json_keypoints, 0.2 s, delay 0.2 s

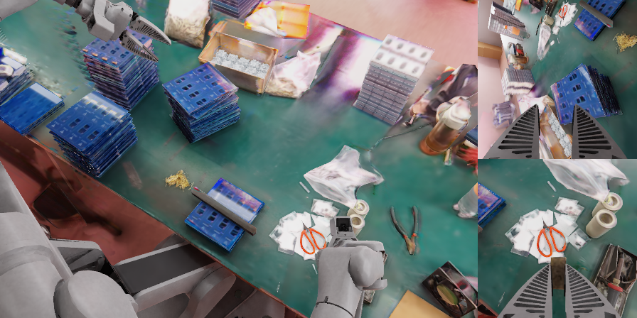R 542 -284 80, 26 31 -91, 77 -63 0, 21. L 522 409 349, 58 -46 -67, -62 28 -73, 58. Camera 105 -446 1089, 37 45 -81, 77 -64 0
{"right": {"points": [510.6, -321.2, 189.6, 525.7, -270.9, 79.7, 557.5, -297.0, 79.8]}, "left": {"points": [452.2, 463.9, 429.6, 497.7, 419.8, 320.5, 546.4, 398.1, 377.4]}}

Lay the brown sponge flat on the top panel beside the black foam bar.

{"right": {"points": [501.0, -269.4, 190.6, 517.2, -220.1, 80.8, 546.3, -243.9, 80.8]}, "left": {"points": [452.4, 463.8, 429.7, 497.1, 420.1, 319.9, 546.9, 397.9, 377.9]}}
